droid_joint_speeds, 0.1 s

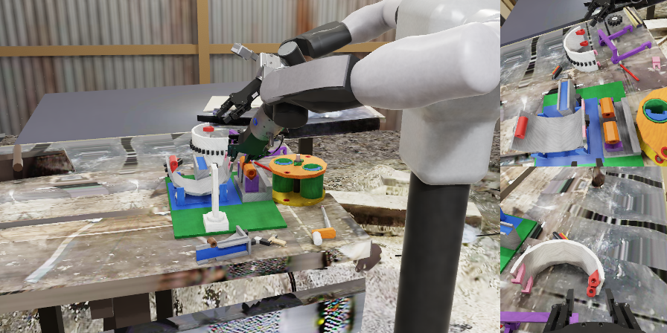R joints 109 99 -131 -107 69 12 11, 463 -371 104, 76 32 -57, 42 -91 5, 39. L joints -97 54 114 -109 -57 15 -21, 438 32 128, 28 -69 -67, -96 -13 -26, 23. Camera 489 1137 531, -6 -93 -36, -100 6 0

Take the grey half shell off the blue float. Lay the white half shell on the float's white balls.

[-0.07, -0.13, -0.19, 0.13, 0.11, -0.47, -0.11, 0.43, 0.00, 0.00, 0.00, 0.00, 0.00, 0.00, 0.00, 0.67]
